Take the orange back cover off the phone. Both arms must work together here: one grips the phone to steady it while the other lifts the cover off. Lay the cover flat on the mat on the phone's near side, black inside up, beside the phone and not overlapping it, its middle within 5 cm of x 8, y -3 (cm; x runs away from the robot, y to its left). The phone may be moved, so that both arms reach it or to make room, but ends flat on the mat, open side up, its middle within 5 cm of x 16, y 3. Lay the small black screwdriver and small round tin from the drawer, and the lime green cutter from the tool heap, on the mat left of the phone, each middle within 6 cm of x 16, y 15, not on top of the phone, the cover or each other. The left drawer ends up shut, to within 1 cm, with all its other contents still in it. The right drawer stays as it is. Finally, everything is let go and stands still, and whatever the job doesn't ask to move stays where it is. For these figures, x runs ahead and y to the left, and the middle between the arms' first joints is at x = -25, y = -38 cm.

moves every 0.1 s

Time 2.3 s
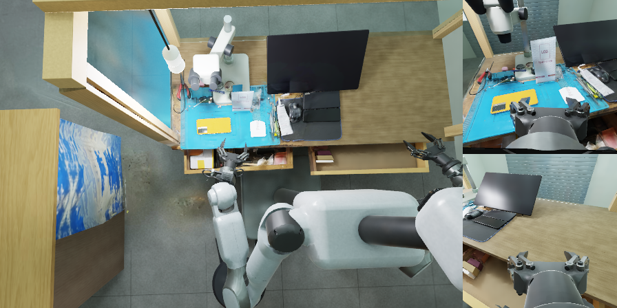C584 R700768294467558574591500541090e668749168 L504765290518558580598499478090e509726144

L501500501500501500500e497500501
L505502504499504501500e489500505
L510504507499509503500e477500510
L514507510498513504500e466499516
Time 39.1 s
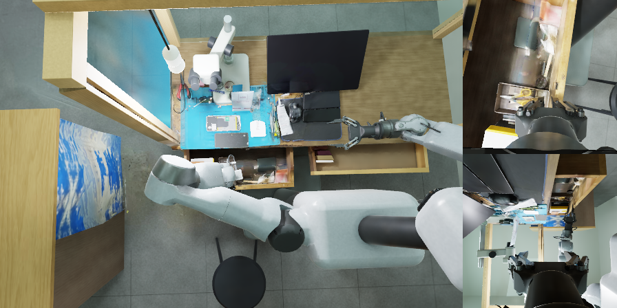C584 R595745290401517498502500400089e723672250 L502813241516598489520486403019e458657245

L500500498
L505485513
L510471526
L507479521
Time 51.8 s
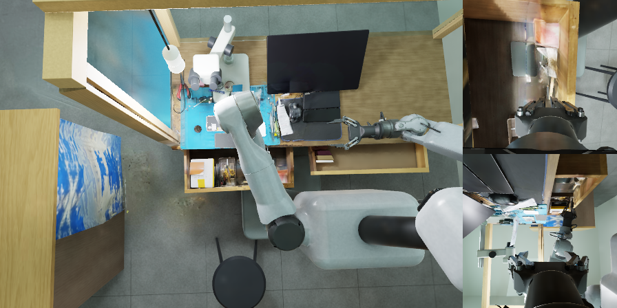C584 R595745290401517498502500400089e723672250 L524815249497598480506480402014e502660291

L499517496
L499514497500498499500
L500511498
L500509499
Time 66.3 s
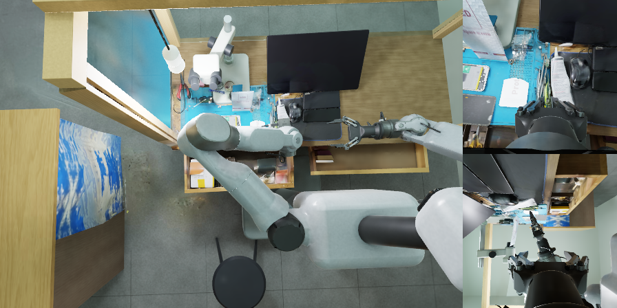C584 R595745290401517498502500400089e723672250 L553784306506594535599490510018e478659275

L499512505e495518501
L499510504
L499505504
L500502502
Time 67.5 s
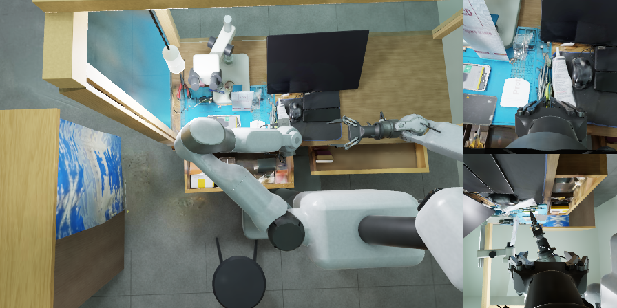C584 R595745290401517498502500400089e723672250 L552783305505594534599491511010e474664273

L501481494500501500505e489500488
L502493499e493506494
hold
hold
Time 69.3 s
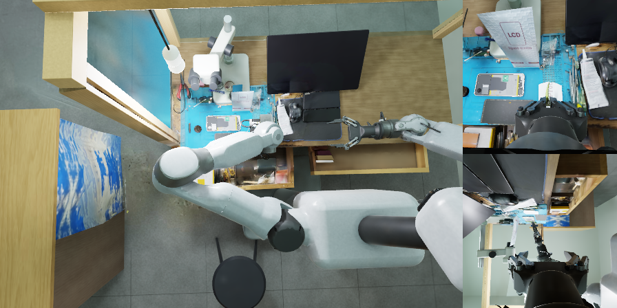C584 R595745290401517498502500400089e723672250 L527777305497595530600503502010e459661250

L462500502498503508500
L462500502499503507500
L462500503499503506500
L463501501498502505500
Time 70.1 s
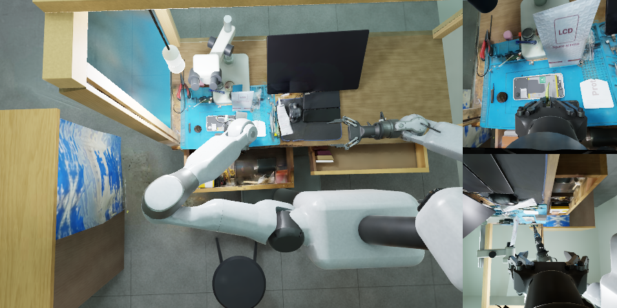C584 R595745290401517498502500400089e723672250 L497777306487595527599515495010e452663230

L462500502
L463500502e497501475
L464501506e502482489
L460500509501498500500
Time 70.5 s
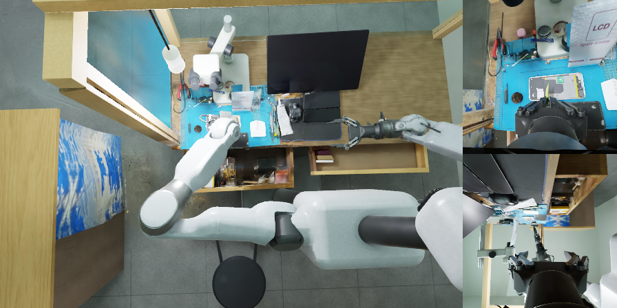C584 R595745290401517498502500400089e723672250 L483777307488595528599514496010e450664221

L461501509501497500500
L464502512502495499500e503484501
L465503515503495499500e504482507
L463502517503495499500
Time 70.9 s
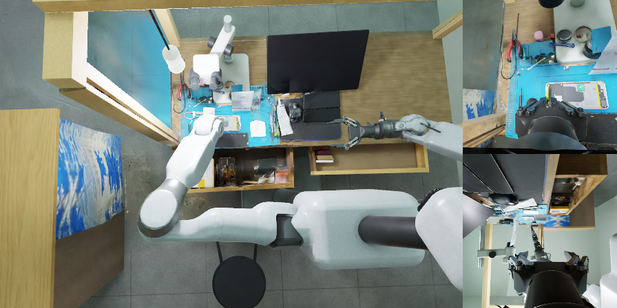C584 R595745290401517498502500400089e723672250 L470778313489595530599512501010e452659221

L465506517503494499500
L466509518503494499500e504490517
L475507514502495498500e507481522
L482513510
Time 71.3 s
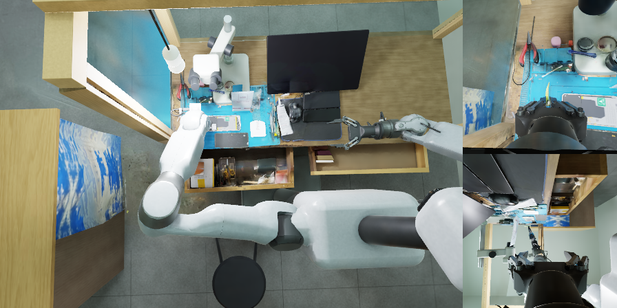C584 R595745290401517498502500400089e723672250 L459781319489594533599509508010e453656227

L491522507
L495518504e508492525
L496509503e509485523
L497507500
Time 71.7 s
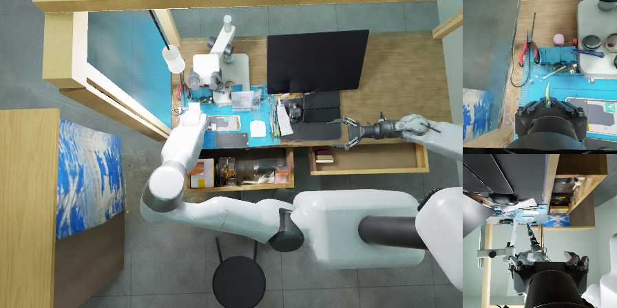C584 R595745290401517498502500400089e723672250 L458787321488594533599509508010e455654235

L498506497
L499501500
L499499502501500500514e506490510
L499499502501500500512e507488512
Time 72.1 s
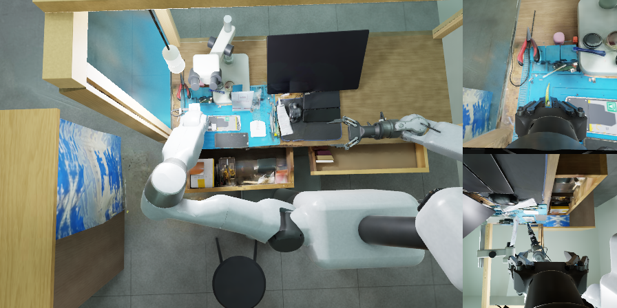C584 R595745290401517498502500400089e723672250 L458788321489594533599509509017e456652237

L497500499499500501508
L499501498
L499484500
L499469499
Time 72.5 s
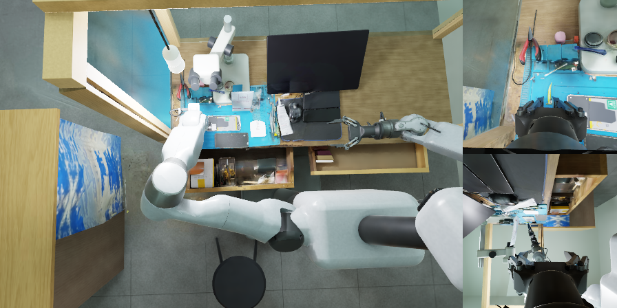C584 R595745290401517498502500400089e723672250 L457785320488594532599510509021e457650237

L501477501e508478497
L501493500e507486505
L500500497
hold
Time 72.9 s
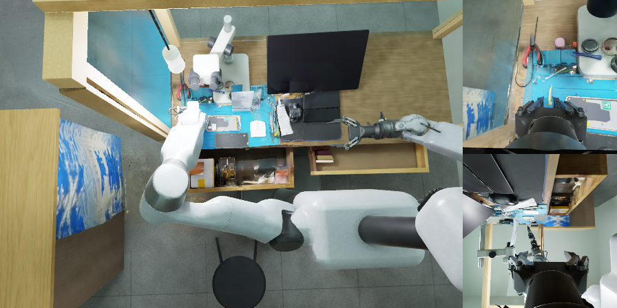C584 R595745290401517498502500400089e723672250 L457781320488594533599510509021e459646236

hold
hold
hold
hold
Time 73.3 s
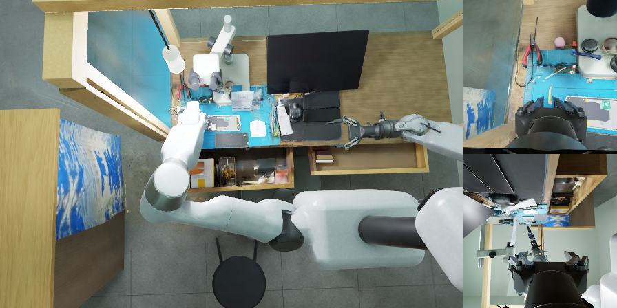C584 R595745290401517498502500400089e723672250 L457781320488594532599510509021e459645235

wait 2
L506500487500501499500
L512499473
L516500465
L511500477500501499500
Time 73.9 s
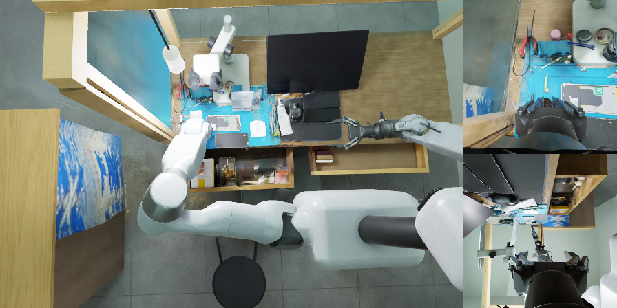C584 R595745290401517498502500400089e723672250 L462780310489594533599509508021e459642230

L511500477e505487492
L512498472501501500500e507483491
L516500464499502499500
L510500475
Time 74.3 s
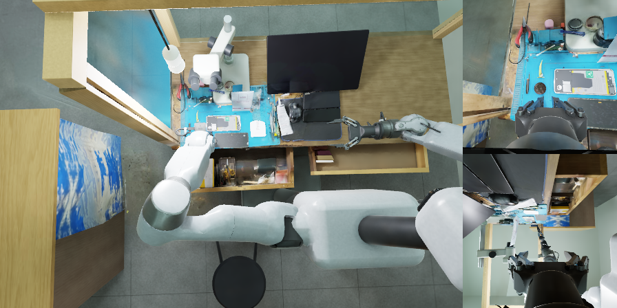C584 R595745290401517498502500400089e723672250 L466780299491594533600508506021e461636226

L510500477
L511499472501501500500
L515501464500502499500
L510501476
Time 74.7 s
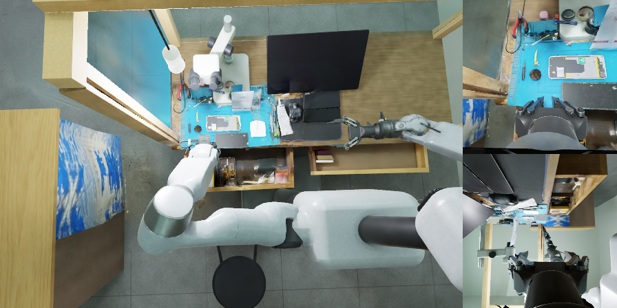C584 R595745290401517498502500400089e723672250 L470780288492594534600507505021e464631223

L508502476
L508503471
L511506463499501499500
L507504477
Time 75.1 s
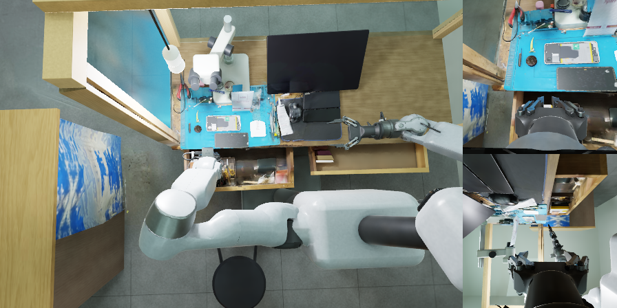C584 R595745290401517498502500400089e723672250 L474781277493594534600506504021e465629222

L504506478
L504509472
L506512463
L504508475
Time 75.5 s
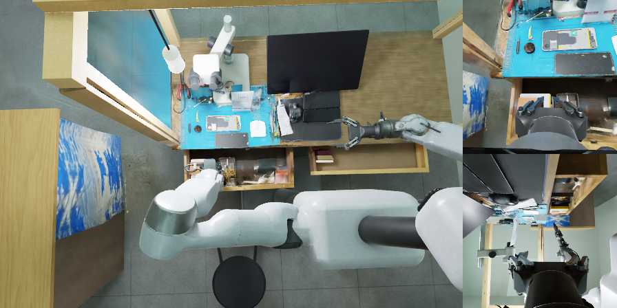C584 R595745290401517498502500400089e723672250 L475784267493594534600506504021e465629222

L503509475
L502512471
L504516462
L503510474
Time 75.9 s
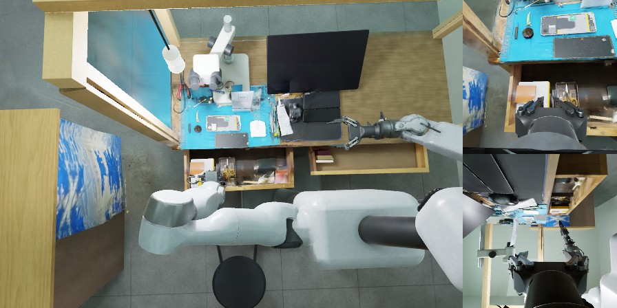C584 R595745290401517498502500400089e723672250 L476788257493594535600506503021e464631224

L502510474
L502512471
L503515462
L502510475
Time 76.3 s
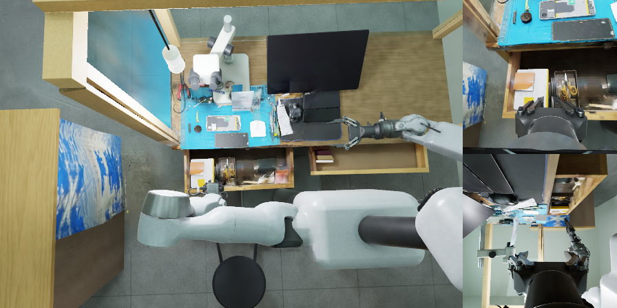C584 R595745290401517498502500400089e723672250 L477793245493594534600506504021e461636225

L501510475
L501512471
L501516462
L500510475
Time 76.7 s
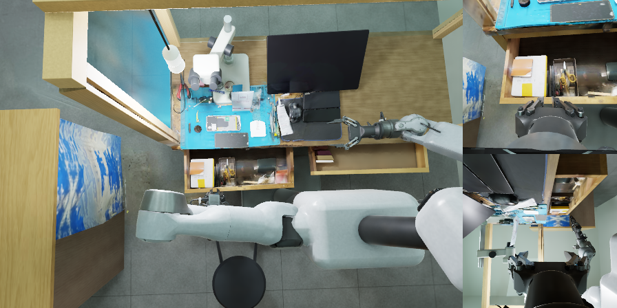C584 R595745290401517498502500400089e723672250 L478798234494594534600505504021e457643225

L499516479
L499524479
L499523478
L497526488
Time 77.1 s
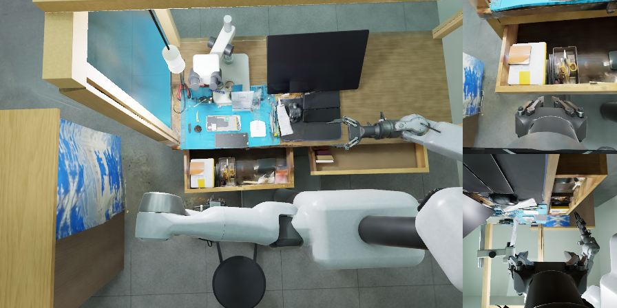C584 R595745290401517498502500400089e723672250 L479806227494594533600505504021e453653222

L497533494e489534482
L497527498e492527484
L496514508
L496508515
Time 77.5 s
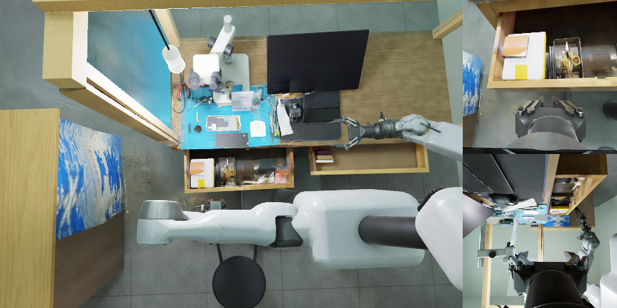C584 R595745290401517498502500400089e723672250 L479815227493594533600506504021e451662218

L497504526502501500500
L498501532504501500500
L497500537505500500500
L497499546508500499500
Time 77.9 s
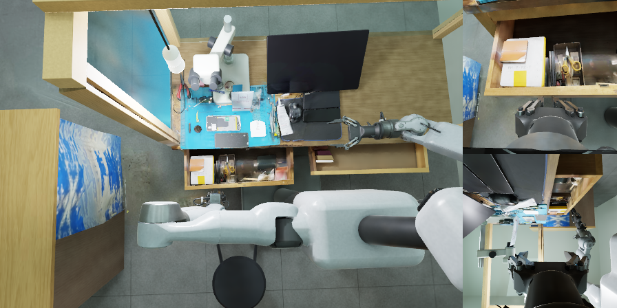C584 R595745290401517498502500400089e723672250 L478816237494593536600505504021e450662216

L497499537507501499500
L497499534506500500500
L497500535506500499500
L498499530506500499500
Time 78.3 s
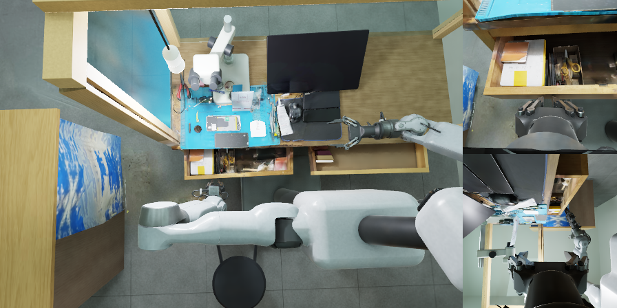C584 R595745290401517498502500400089e723672250 L478816249496591542600503504021e450664215

L497498536507501500500
L497499538506501500500
L497498532505500499500
L497497535506500499500
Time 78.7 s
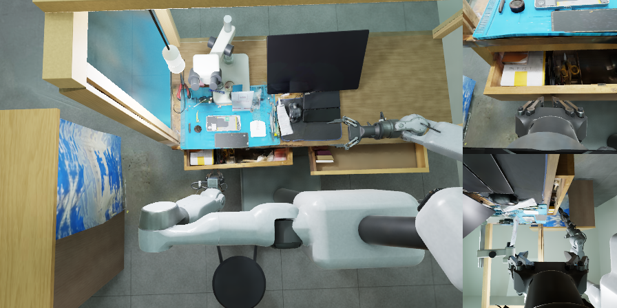C584 R595745290401517498502500400089e723672250 L478815261498588548600501503021e450666214

L497499537507500499500
L497499531506500500500
L496497534506500500500
L497498537506500499500
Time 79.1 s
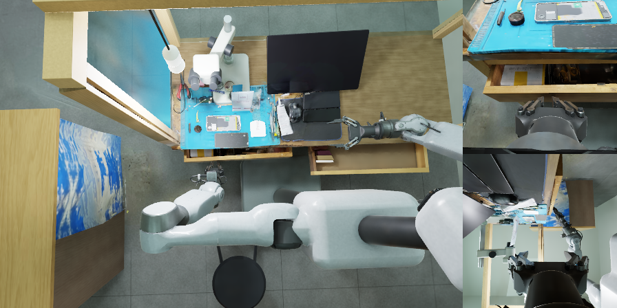C584 R595745290401517498502500400089e723672250 L478816271499585553600499503021e449670213

L497498530506500500500
L497497523504500501500
L497499516
L497499516
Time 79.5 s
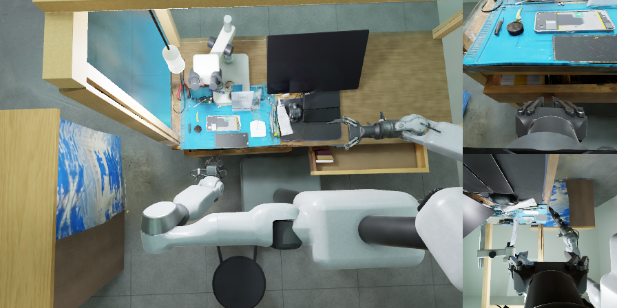C584 R595745290401517498502500400089e723672250 L478816278499583555600499503021e449673212

L497498519
L497497515
L497497509
L498484495501500500540
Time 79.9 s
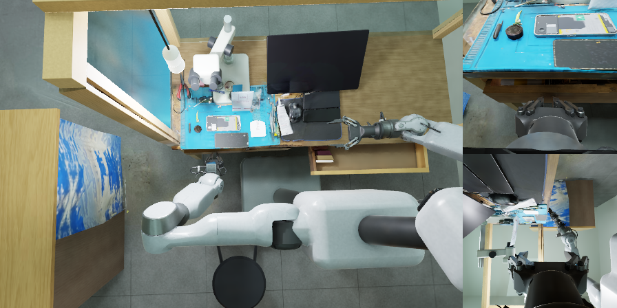C584 R595745290401517498502500400089e723672250 L477814281499583556600499503027e449671212

L499471483501500500540
L501467473500501500540
L505470468499501499537
L503470469499500500526e512458517
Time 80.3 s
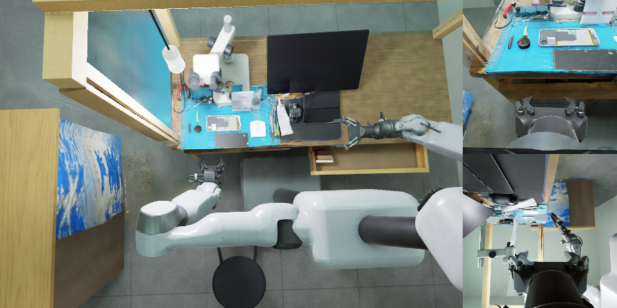C584 R595745290401517498502500400089e723672250 L476801272499582558600499503081e452655215

L504470468499500500513e514460516
L504484480
L503497492
hold
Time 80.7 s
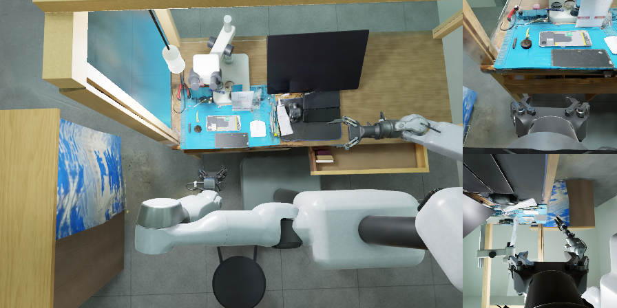C584 R595745290401517498502500400089e723672250 L477795266499582557600499503088e455646218

hold
hold
hold
hold
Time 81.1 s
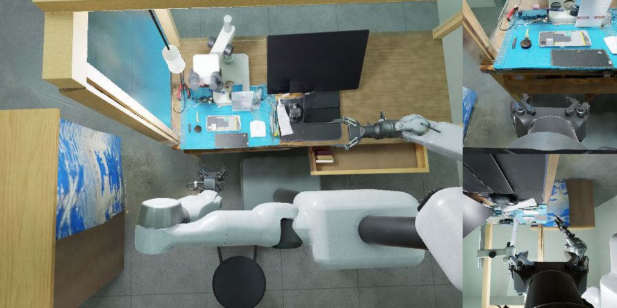C584 R595745290401517498502500400089e723672250 L477795266499582557600499503088e455646218

hold
hold
hold
hold
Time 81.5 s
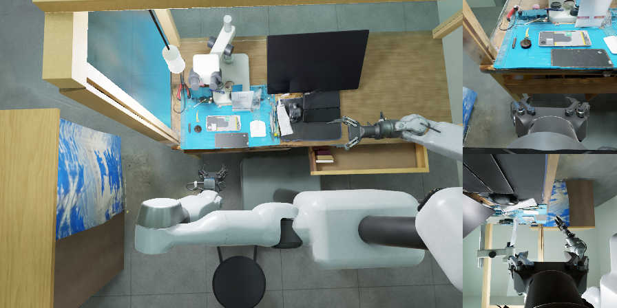C584 R595745290401517498502500400089e723672250 L477795266499582557600499503088e455647218

hold
hold
hold
hold
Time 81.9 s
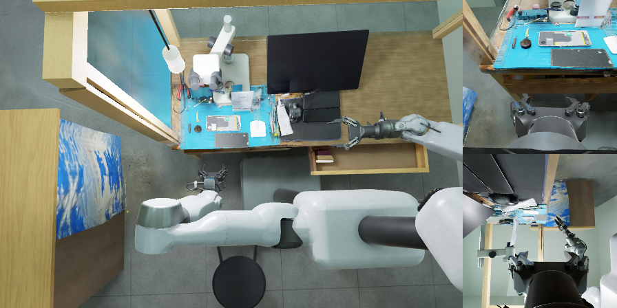C584 R595745290401517498502500400089e723672250 L477795266499582557600499503088e455647218

done
